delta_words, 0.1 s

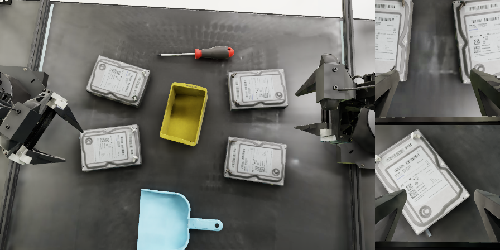R -267 635 92, 60 72 -35, -49 -1 -87, 67. L 230 614 159, -56 83 4, 6 0 100, 67. Camera 774, -1 98 20, 100 1 0

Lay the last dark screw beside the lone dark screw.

done
